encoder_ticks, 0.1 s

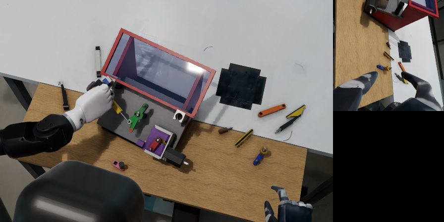R joints 16 -49 -16 -47 -18 18 12, 322 -296 219, 63 49 -60, 71 -4 71, 36, tips 2 87 169, 1 142 182, -12 97 120, -32 101 120, -51 103 119. L joints -46 56 -52 -30 88 -4 -41, 484 222 162, 72 48 -49, 56 -83 0, 27, tips -13 109 156, -14 160 161, 5 116 106, 20 117 104, 41 119 105. Camera -16 -147 1315, 39 13 -91, 31 -95 0
2228,1489,1863,1508,1847,2258,2184,36,2,87,169,1,142,182,-12,97,120,-32,101,120,-51,103,119,1526,2683,1455,1706,3052,1999,1585,27,-13,109,156,-14,160,161,5,116,106,20,117,104,41,119,105

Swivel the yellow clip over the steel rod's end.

2228,1489,1863,1508,1847,2258,2184,40,1,88,169,1,141,182,-12,97,120,-32,101,120,-51,103,119,1525,2681,1454,1710,3048,1998,1581,8,-13,112,155,-13,152,160,5,116,106,20,117,104,41,119,105
